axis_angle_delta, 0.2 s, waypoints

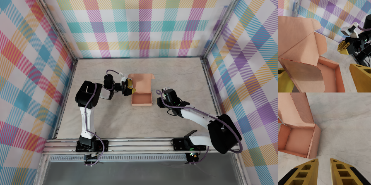R 283 -142 81, 59 33 -74, 18 -94 -27, 18. L 382 39 112, 4 -100 -6, -89 -6 45, 89. Camera -162 0 963, 50 0 -86, -1 -100 -1

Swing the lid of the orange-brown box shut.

right position: 0.9 1.3 1.3; rotation: 0.28 -0.59 0.76 18.5; gripper: 1.2
left position: 0.0 0.0 -0.1; rotation: 0.24 0.97 0.04 0.2; gripper: 9.0
